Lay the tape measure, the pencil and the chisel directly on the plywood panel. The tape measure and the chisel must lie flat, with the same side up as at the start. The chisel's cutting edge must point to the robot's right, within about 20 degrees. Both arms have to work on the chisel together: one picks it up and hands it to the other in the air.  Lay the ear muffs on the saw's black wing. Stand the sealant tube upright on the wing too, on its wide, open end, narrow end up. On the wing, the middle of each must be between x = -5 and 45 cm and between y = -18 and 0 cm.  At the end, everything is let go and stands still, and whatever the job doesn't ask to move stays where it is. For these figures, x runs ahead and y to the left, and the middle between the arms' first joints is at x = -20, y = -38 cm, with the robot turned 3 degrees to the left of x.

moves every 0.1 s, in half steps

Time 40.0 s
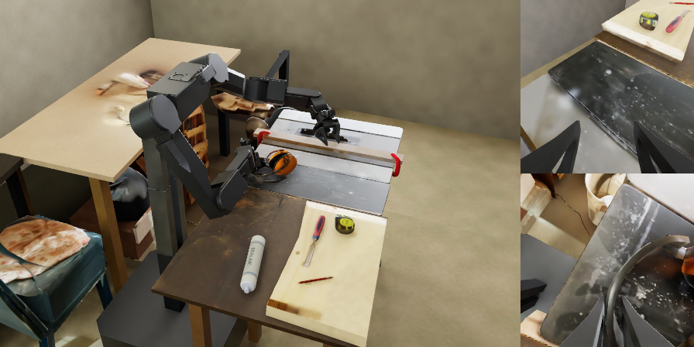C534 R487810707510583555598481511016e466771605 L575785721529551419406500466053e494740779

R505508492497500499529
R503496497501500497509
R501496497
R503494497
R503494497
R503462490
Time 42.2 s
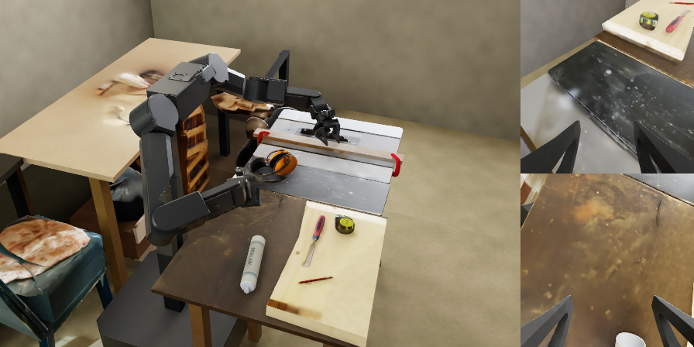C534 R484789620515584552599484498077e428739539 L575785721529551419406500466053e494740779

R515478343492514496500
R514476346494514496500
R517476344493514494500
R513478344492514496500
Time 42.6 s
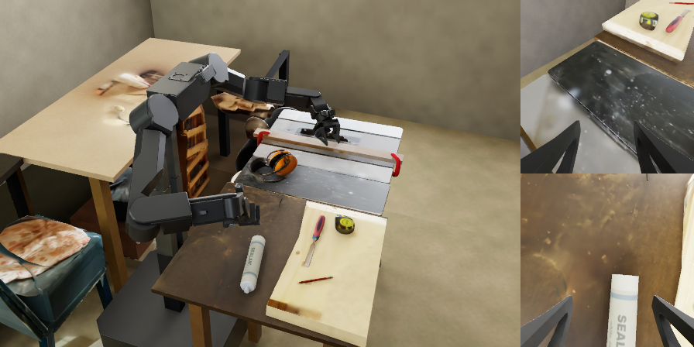C534 R485787590518585549598484492077e415726532 L575785721529551419406500466053e494740779

R515478343493514498500
R518486357494514496500e468476495
R518492370494516496500e477484496
R512510423499512498500
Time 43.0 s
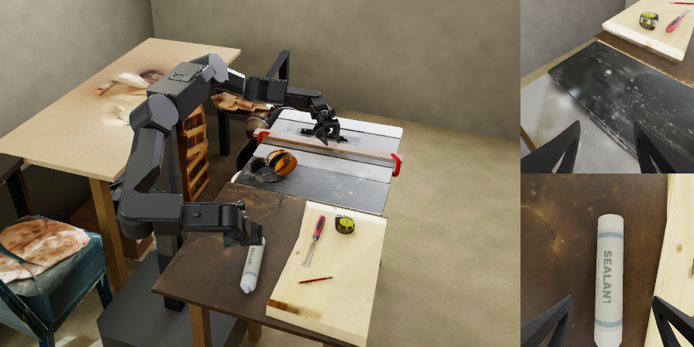C534 R487787565521586546598483486077e410722531 L575785721529551419406500466053e494740779

R503532463498506501500
R504520492
R501506502
R505494509
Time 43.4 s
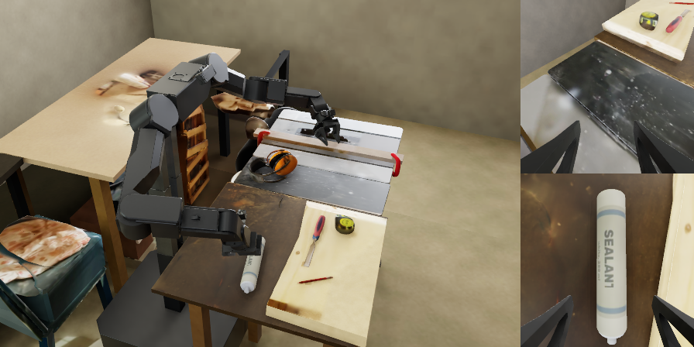C534 R486791561521588543598484484077e410723531 L575785721529551419406500466053e494740779

R505494507
R505494507
R505494507
R505494507
R505494507
R505496507
R505496507
R503496503
R503496503
R503496501
R503496501
R503496501
R503496501
R503496501
R503496501
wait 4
R505524507
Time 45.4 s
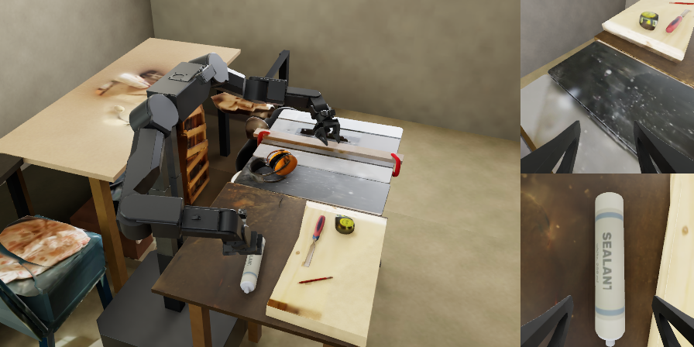C534 R487791561522587544597484484077e410723531 L575785721529551419406500466053e494740779

R509548514
R510582526
R509598531
R501590525501502508500
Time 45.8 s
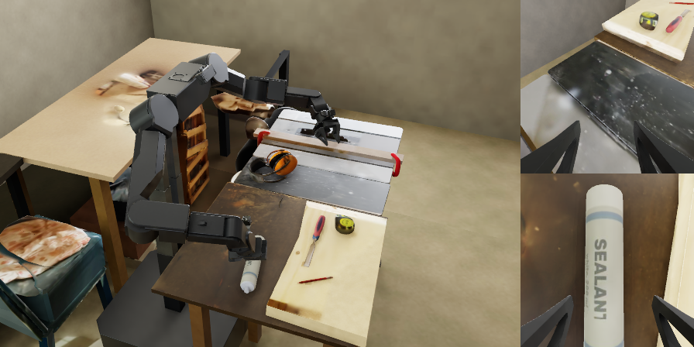C534 R491804567523586545597481485077e415731534 L575785721529551419406500466053e494740779

R498572518500502506500
R501548504
R496538500
R493526498
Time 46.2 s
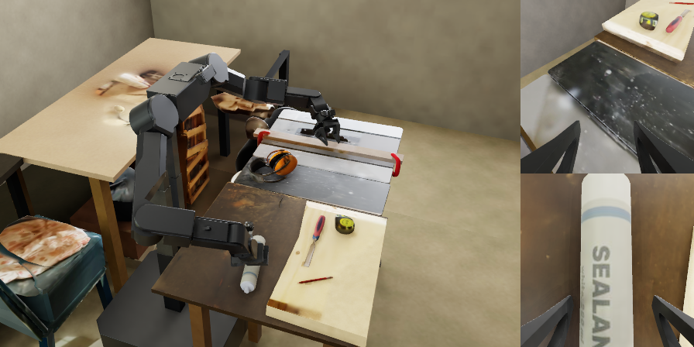C534 R493811570524586545597482484077e417735536 L575785721529551419406500466053e494740779

R492518496
R491514493
R491512493
R492512495
R492512495
R492510495
R492512495
R492512495
R492512495
R492512495
R492510495
R492512495
R492512495500502504460
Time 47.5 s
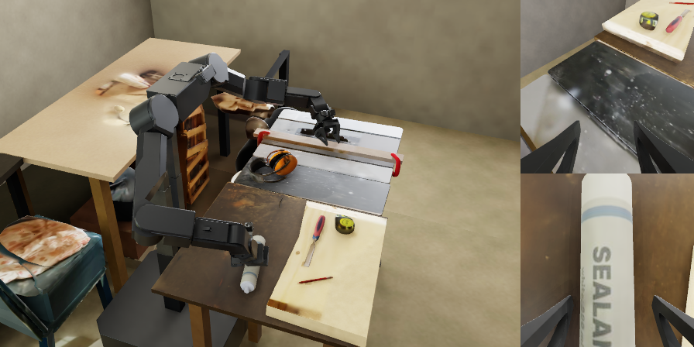C534 R493811570523586545597482484071e418736536 L575785721529551419406500466053e494740779

R492512495500502504460
R492512495499500503460
R492510496499500503460
R492510495499500503460
